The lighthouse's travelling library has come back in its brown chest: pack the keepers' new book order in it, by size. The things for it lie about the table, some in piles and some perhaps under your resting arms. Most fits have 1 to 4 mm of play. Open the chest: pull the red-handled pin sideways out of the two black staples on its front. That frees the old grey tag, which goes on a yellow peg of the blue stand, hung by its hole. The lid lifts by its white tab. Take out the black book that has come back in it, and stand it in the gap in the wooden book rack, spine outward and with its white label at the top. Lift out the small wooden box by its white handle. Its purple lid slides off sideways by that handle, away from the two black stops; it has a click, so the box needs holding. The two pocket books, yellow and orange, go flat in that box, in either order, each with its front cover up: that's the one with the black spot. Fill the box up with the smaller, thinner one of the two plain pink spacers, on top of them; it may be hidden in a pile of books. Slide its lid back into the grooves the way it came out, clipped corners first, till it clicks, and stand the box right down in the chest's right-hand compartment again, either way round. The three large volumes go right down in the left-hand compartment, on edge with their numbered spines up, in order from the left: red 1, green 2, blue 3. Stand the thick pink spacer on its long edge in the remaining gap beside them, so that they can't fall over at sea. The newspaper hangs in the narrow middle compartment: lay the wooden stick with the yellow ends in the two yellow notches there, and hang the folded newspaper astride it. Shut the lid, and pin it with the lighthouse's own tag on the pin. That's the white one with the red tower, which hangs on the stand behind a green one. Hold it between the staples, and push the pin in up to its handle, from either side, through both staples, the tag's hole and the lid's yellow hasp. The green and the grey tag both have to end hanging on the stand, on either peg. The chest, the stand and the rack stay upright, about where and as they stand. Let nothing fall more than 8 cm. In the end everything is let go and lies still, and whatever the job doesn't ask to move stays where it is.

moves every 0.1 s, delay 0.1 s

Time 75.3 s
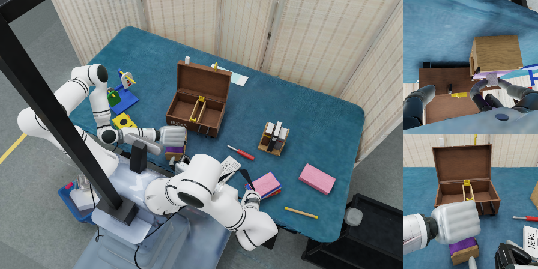C558 R485763387494550587401490499091e537712300 L476770413504594534600499491017e411684424

R471506506500503497506
R473508504500503498505
R485511505500503497506
R494514505500503497506e494505502
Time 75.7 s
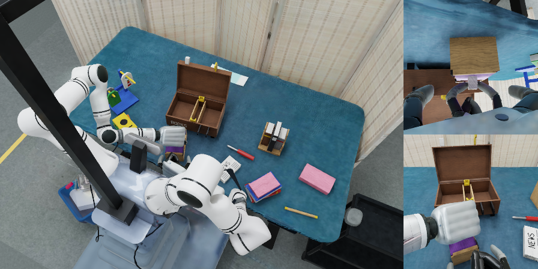C558 R476766389499550587400494503095e533714298 L476770413504594534600499491017e411684424

R498514504500503497500
R498512503499503498500
R498509503499503498500
R498508502
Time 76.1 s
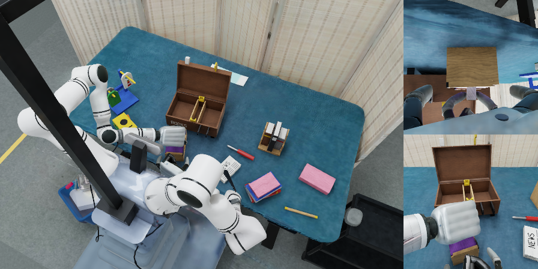C558 R475771391504550586400497507097e531716299 L476770413504594534600499491017e411684424

R498507502500502498500
R499507502
R499508502500502499500e501501505
R499505502e504500505
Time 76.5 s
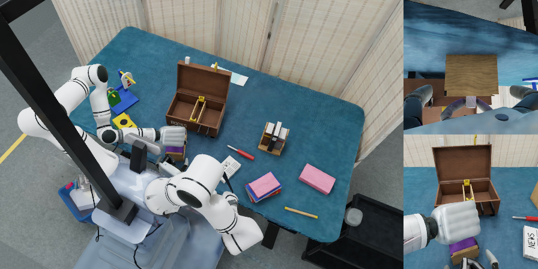C558 R474774391508549587400500509097e529717299 L476770413504594534600499491017e411684424

R499502500
hold
hold
hold
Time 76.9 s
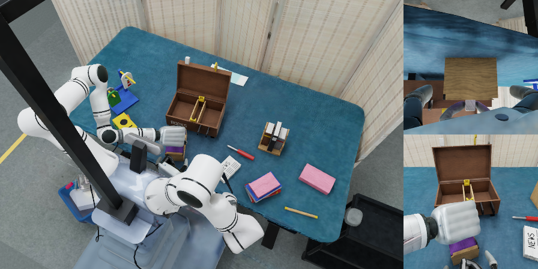C558 R474774391508550586400499510097e530717301 L476770413504594534600499491017e411684424

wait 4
R500503506
R500505510
R500504511
R500502506
R500502505500499500500
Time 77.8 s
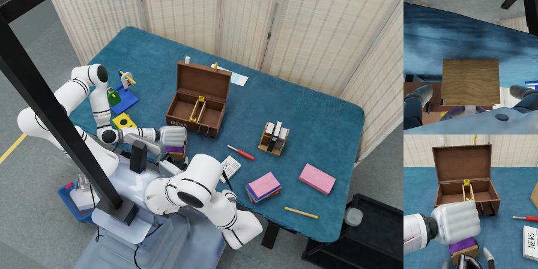C558 R474776395508550586400500509097e530718304 L476770413504594534600499491017e411684424

R500502506e505500511
R500502507
R500503504
R500503504
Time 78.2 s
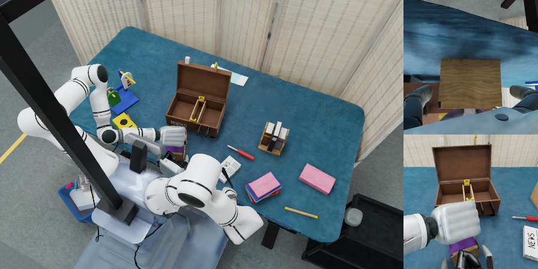C558 R474777397507550586400500508097e531718307 L476770413504594534600499491017e411684424

R500501505
R500501504500500500460
R500500502500500500460e503499504
R500500501500500500460
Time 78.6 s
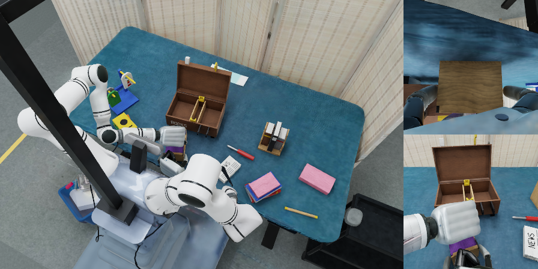C558 R474777398508550586400500508077e531718308 L476770413504594534600499491017e411684424

R499500500500500500460
R499500500500500500460
R500500500500500501460
hold
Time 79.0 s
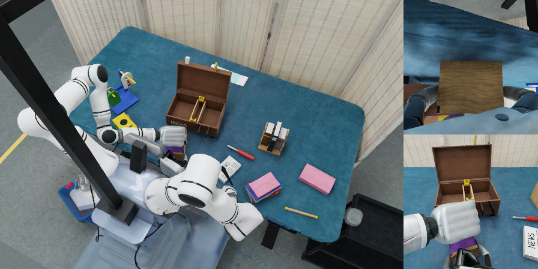C558 R474777398507550586400500508077e531718309 L476770413504594534600499491017e411684424

hold
hold
hold
L497500500
L494500500
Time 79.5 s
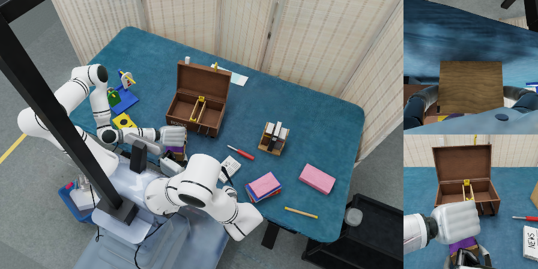C558 R474777398507550586400500508077e531718309 L476770413504594534600499491017e411685424

L492501500
L492501500
L483501501
L475501502500498501490
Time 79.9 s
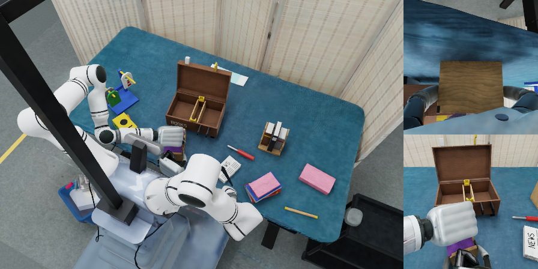C558 R474777398507550586400499508077e531718309 L472770413504594534600499491017e408685425

L473500502
L473501503
L475501503
L479500503
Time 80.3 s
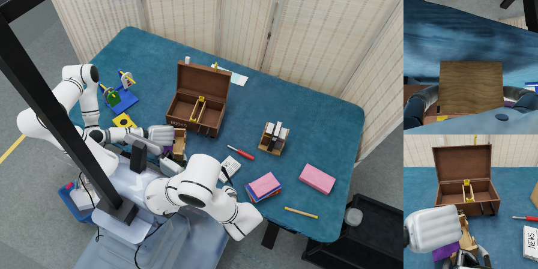C558 R474777398507550586400499508077e531718309 L463769414504594534600499492017e402685426

L482500503
L489501502
L491501502
L490500502500499500490
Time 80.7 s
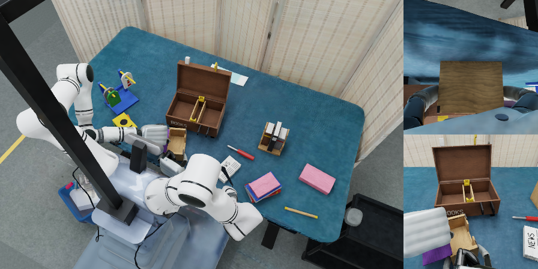C558 R474777398507550586400500508077e531718309 L458769414504594534600499492017e399684426

L489500503
L491500503
L492499503
L492499503
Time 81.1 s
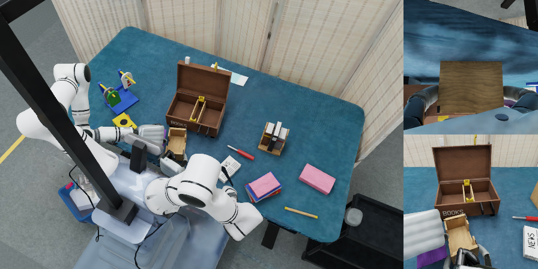C558 R474777398507550586400500508077e531718309 L454770414503594533600499492017e397684426

L494499504
L497499504
L498499503
L499499502
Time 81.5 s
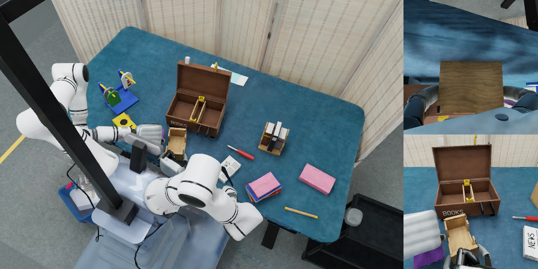C558 R474777398507550586400500508077e531718309 L453770414503594533600499492017e395684426

L499499503
L500499503
L500499503
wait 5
R499500500500500500534 L497494513501498498490
R499500500500500500534 L493487526501495497490
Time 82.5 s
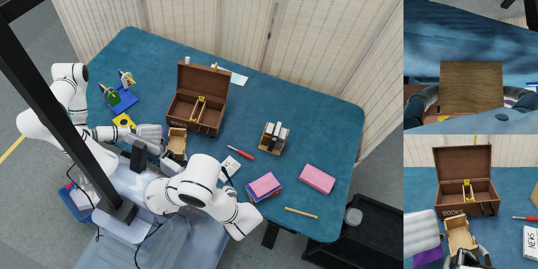C558 R474777398507550586400500508078e531718309 L453769416504594534600498494017e394682426

R500500499500500500523 L490484533501494497490
R500500499500500500506 L494491520501497499490
L495491520501497499490
L494489525500496498490
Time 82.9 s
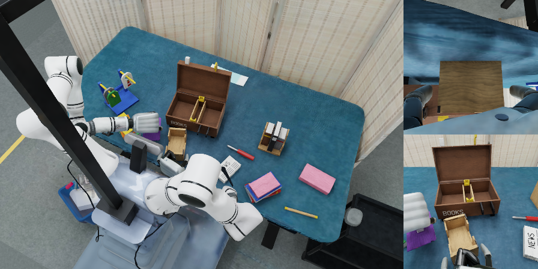C558 R474777398507550586400499508097e531718309 L450764427504594534600495501017e391676428

Re506497504 L492485534502495497490
Re506497505 L496491520501497498490
R499497495 L496497521501496499490
R499493489 L494500528500495498490
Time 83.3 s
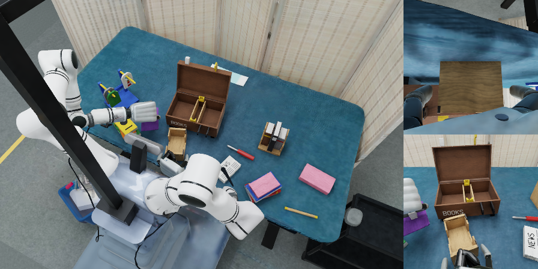C558 R474777397507550586400499508097e533717308 L447761437505593535599492507017e389672428

R500492485 L491500536502493498490
R500493485 L492512530501494500490
R500493486 L494525523500494500490
R499493485 L495531519500495501490
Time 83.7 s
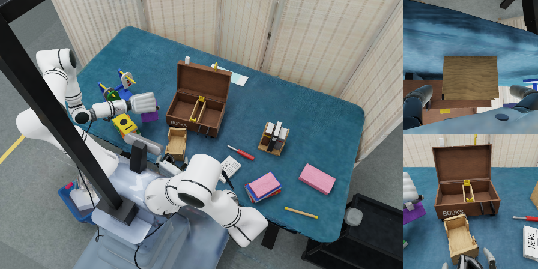C558 R474773392507550586400499508097e534715303 L444765451503593538598490516017e389673428

R500496490 L498520509499497501490
R500499496 L501517507499499503490
L503520507498500504490
L504521507498500504490
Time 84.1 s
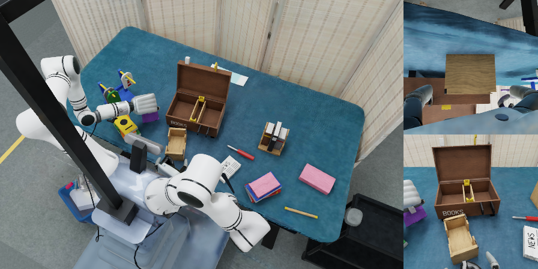C558 R474772390507550586400500508097e535714301 L444773455498593536598494519017e390678427

L504517505498501503490
L503514503498501503490
Re505498505 L503511503
Re505498505 L503509501499500502490
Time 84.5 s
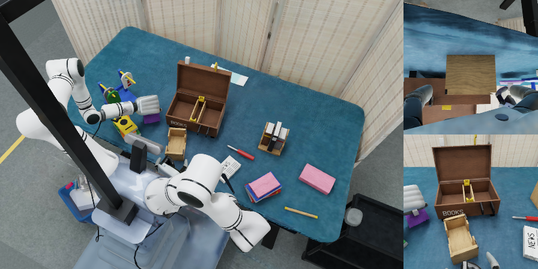C558 R474772389507550587400500509097e535714301 L445779458495594535598498519017e393681427

L502508499
L502508498
L501507498
L500507497
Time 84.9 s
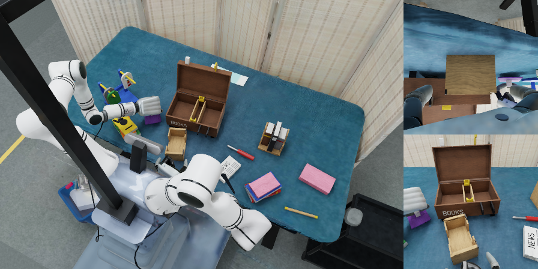C558 R474772389507550586400500508097e536713302 L445781458494594535598499519017e394682426

L500507497
L500506497
L500504498
L500503498
